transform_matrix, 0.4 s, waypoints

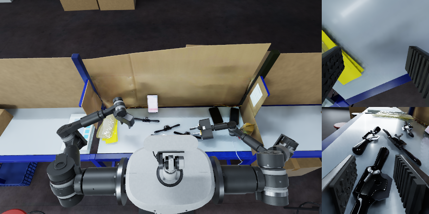R 435 -191 61, -4 96 -27, 100 6 6, 35. L 457 273 139, 0 0 -100, -50 -86 0, 60. Camera -171 21 1281, 56 1 -83, -1 -100 -2
right matrix: -0.076 0.996 -0.038 0.435 0.264 0.057 0.963 -0.191 0.962 0.063 -0.267 0.061; gripper: 0.035
left matrix: 0.865 -0.502 0.002 0.457 -0.502 -0.865 0.003 0.273 0.001 -0.003 -1.000 0.139; gripper: 0.060

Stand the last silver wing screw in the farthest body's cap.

right matrix: -0.015 0.999 0.036 0.433 0.492 -0.024 0.870 -0.170 0.870 0.031 -0.491 0.070; gripper: 0.050
